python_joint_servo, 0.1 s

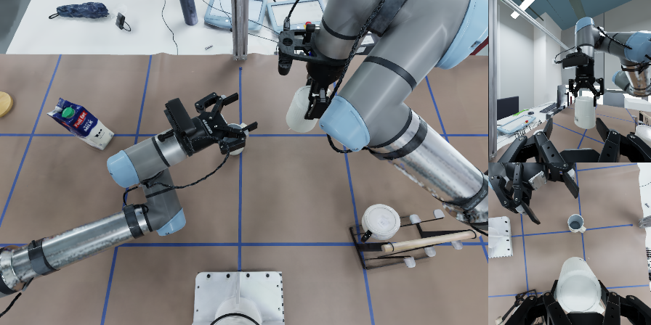R joints 52 -43 107 -123 124 -37, 522 -177 319, -1 0 -100, 100 -9 -1, 78. L joints -29 -128 -80 -192 -81 -19, 499 -27 328, 49 -87 0, -87 -49 1, 88. Camera 192 -13 795, 35 -1 -94, -1 -100 1
right.servo_j([0.907, -0.744, 1.868, -2.147, 2.160, -0.643])
right.gripper.move(0.078)
left.servo_j([-0.499, -2.226, -1.395, -3.352, -1.414, -0.333])
left.gripper.move(0.088)

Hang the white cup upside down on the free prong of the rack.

right.servo_j([0.931, -1.005, 1.986, -2.016, 2.171, -0.518])
right.gripper.move(0.061)
